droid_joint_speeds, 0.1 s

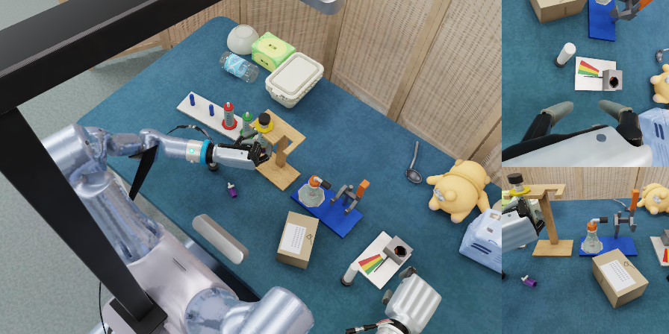R joints 0 -69 14 -106 -85 70 -13, 329 -338 168, 35 36 -86, 93 -3 36, 34, tips 3 72 132, 5 128 139, -7 87 84, -25 86 81, -44 91 80. L joints -21 -114 -60 -36 8 -76 243, 435 148 153, 100 1 1, 1 -100 0, 38, tips -1 64 137, 1 124 145, 11 83 87, 29 84 82, 48 90 80. Camera -112 -302 1196, 38 34 -86, 67 -74 0

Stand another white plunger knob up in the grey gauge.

[0.00, 0.00, 0.00, 0.00, 0.00, 0.00, 0.00, 0.60, 0.000, 0.000, 0.000, 0.000, 0.000, 0.000, 0.000, 0.000, 0.000, 0.000, 0.000, 0.000, 0.000, 0.000, 0.000, 0.00, 0.00, 0.00, 0.01, 0.00, 0.00, 0.00, 0.53, 0.000, 0.000, 0.000, 0.000, 0.000, 0.000, 0.000, 0.000, 0.000, 0.000, 0.000, 0.000, 0.000, 0.000, 0.000]
